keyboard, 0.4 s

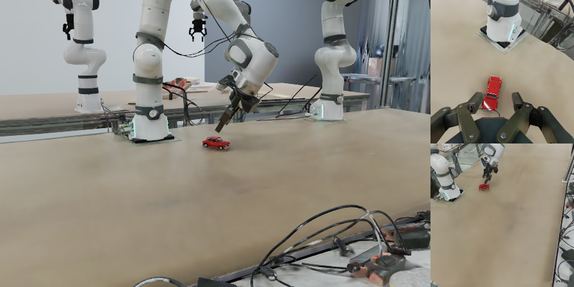R 26 292 1396, -46 83 33, 36 -16 92, 64. Camera 376, 0 25 97, 100 0 0

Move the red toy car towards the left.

> d1 f1 k2 e2
